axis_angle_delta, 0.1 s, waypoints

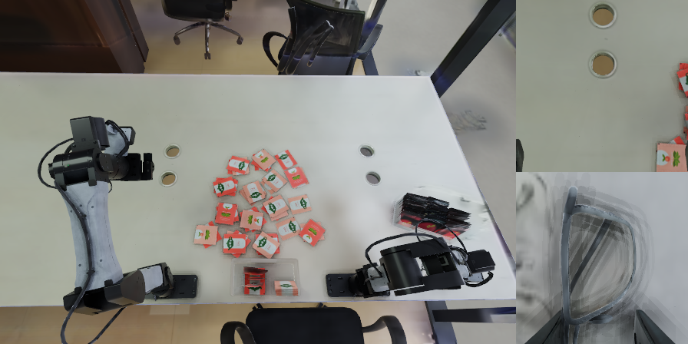R 29 -585 14, -1 -41 -91, -100 2 0, 41. L 273 356 304, 48 1 -88, 2 -100 0, 98. Camera -88 38 969, 46 -3 -89, -1 -100 2

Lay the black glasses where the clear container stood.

right position: 0.2 0.1 2.0; rotation: 0.70 -0.42 0.58 0.4; gripper: 3.8
left position: 0.0 0.0 0.0; rotation: -0.37 -0.90 -0.23 0.1
